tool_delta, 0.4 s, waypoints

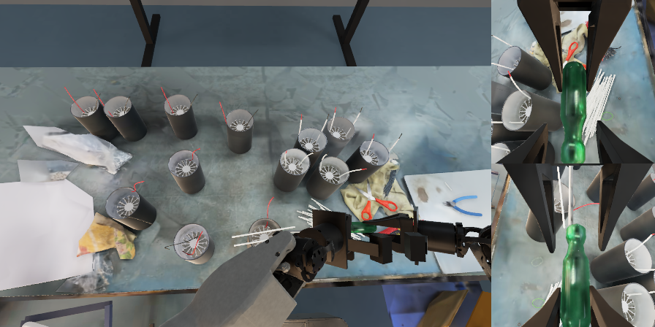R 287 535 106, -78 58 24, -3 -42 91, 23. L 234 527 103, 71 63 32, 3 42 -91, 41. Camera 795, 2 90 44, 100 -3 0

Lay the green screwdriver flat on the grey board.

R500500500500500500477 L504501491500500500505
